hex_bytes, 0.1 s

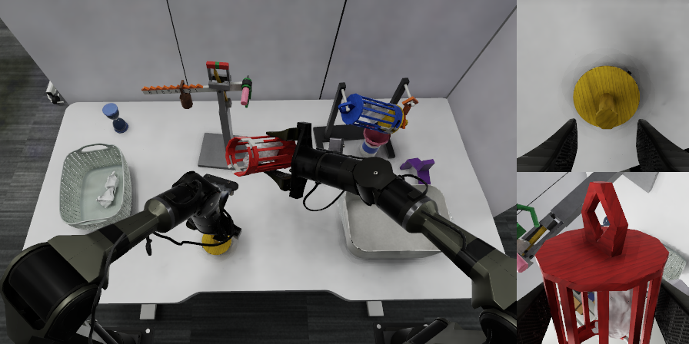R 26 596 352, -72 46 52, -8 69 -72, 71. L -107 763 244, 0 100 1, 92 0 -40, 42. Camera 857, 0 89 46, 100 0 0

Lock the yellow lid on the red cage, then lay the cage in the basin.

800800800800800800B177F97FE82D800800800939
